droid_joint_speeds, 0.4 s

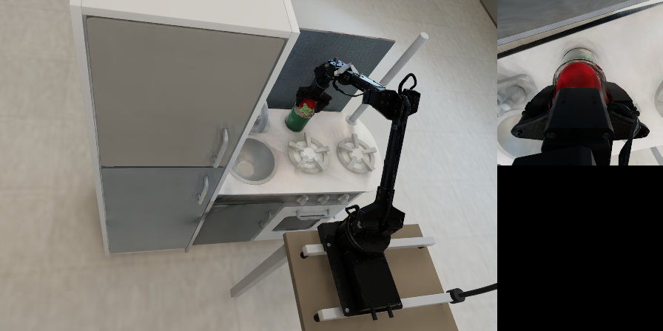R joints -2 46 -16 -1 57 16, 432 -18 107, 0 1 -100, -30 -95 0, 52. Camera -203 501 898, 45 -32 -83, -15 -95 28

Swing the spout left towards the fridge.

[0.07, -0.38, 0.37, 0.12, 0.00, 0.00, 0.01]
